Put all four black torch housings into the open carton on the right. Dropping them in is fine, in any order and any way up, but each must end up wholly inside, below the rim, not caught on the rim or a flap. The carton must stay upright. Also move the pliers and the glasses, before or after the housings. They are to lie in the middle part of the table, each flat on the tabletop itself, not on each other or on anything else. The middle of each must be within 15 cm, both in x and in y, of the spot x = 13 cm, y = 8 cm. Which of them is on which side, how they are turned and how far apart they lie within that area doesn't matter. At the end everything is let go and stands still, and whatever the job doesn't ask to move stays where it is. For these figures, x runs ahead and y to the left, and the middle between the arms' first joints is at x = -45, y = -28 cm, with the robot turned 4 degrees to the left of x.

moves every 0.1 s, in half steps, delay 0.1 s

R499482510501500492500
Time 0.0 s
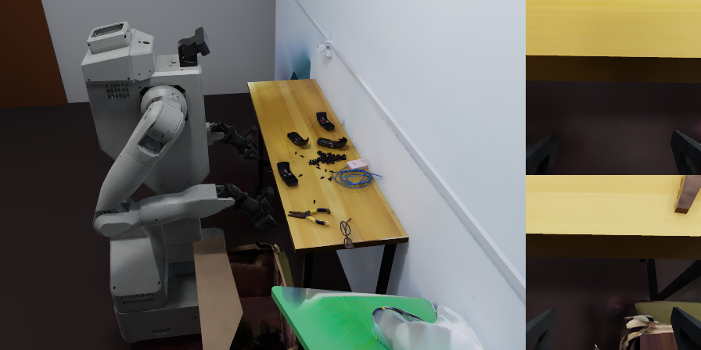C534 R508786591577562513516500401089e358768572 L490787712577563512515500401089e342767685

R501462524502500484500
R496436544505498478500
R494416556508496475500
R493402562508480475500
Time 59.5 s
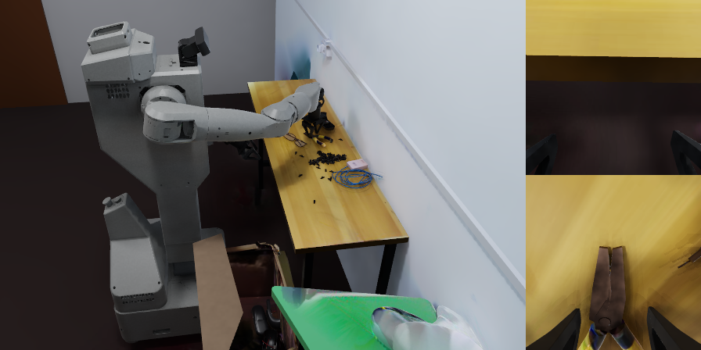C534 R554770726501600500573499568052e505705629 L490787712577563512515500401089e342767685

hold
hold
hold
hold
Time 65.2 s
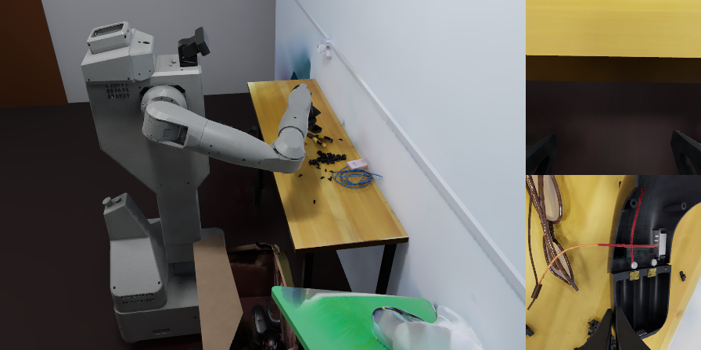C534 R548750702524592531581464546004e514713580 L490787712577563512515500401089e342767685

R452508380493490505497
R452502380494488503497
R452500380494490503497
R450502380491492505497e467502392
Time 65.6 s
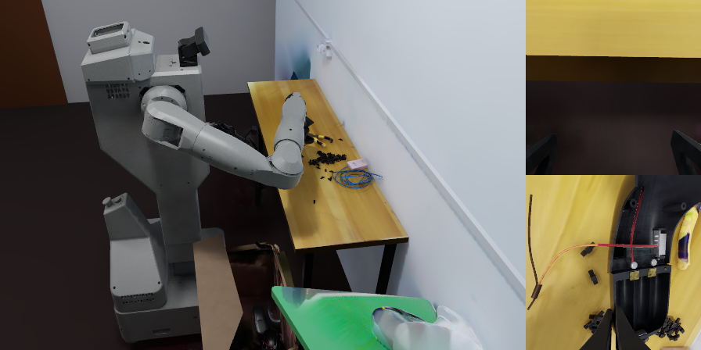C534 R537751680519594529578468553004e510713558 L490787712577563512515500401089e342767685

R448504380491492505497e460504393
R450506384494494503497
R448508382491496505497
R450504382491498505497
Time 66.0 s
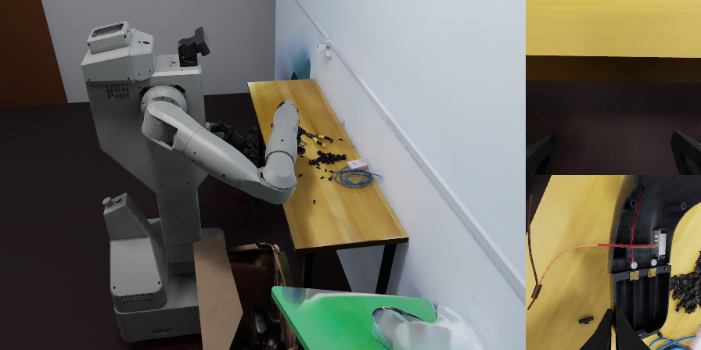C534 R526752658514596524576474559004e503712538 L490787712577563512515500401089e342767685

R451502386494498503497
R451502386494502503497
R449504386491504505497
R449504390491506505497e426488411
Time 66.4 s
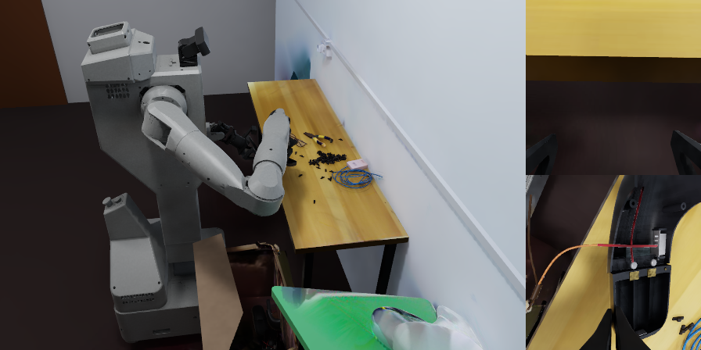C534 R516752636512597519576479561003e492708519 L490787712577563512515500401089e342767685

R452502394493506505497e421486414
R454508397494508503497
R456510397493510505497
R460508399494510503497
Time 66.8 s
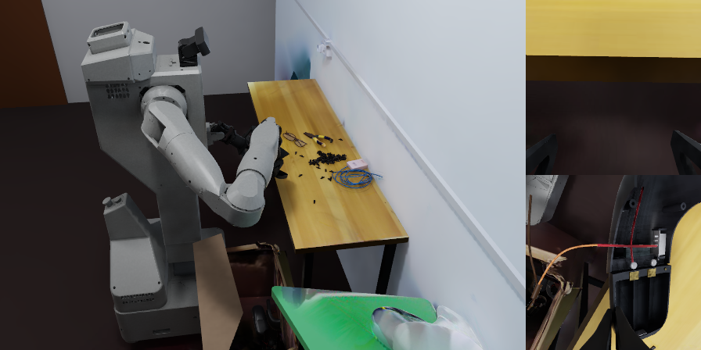C534 R506753616509599514580485559003e478705503 L490787712577563512515500401089e342767685

R463510402494510503497
R463512402494512503497
R465514404494514503497
R467516404494514503497
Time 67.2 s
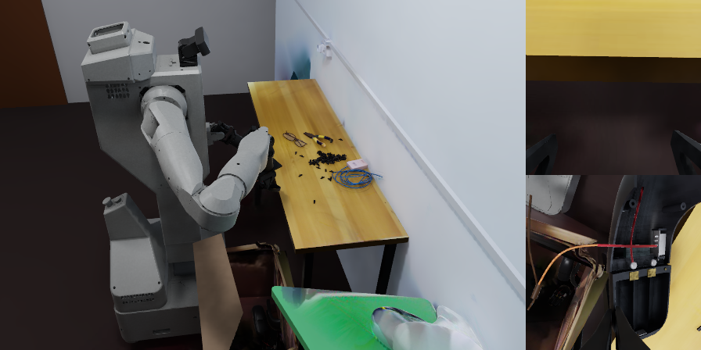C534 R500754600508599510583488554003e463699491 L490787712577563512515500401089e342767685

R467518404495512505497
R470522401495512505497
R470524399493514505497
R471530391493516505497
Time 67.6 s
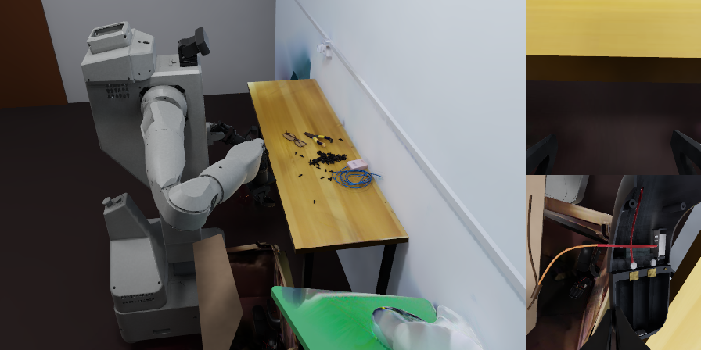C534 R494758583506600507587491548003e444690482 L490787712577563512515500401089e342767685

R473532389495516505497
R477544374495518505497
R482552358493518505497
R484556367493516505497e432428496
